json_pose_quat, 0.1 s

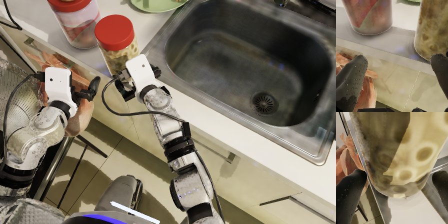R 391 190 49, 58 75 -33, 79 -61 0, 72. L 316 290 68, 93 18 -32, 19 -98 1, 72. Camera 73 -38 618, 39 15 -91, 36 -93 0
{"right": {"position": [0.391, 0.190, 0.049], "rotation": [0.255, -0.731, -0.360, -0.521], "gripper": 0.072}, "left": {"position": [0.316, 0.290, 0.068], "rotation": [0.054, -0.809, -0.080, -0.580], "gripper": 0.072}}

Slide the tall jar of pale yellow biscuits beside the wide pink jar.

{"right": {"position": [0.390, 0.191, 0.051], "rotation": [0.256, -0.729, -0.360, -0.523]}, "left": {"rotation": [0.054, -0.809, -0.081, -0.579]}}
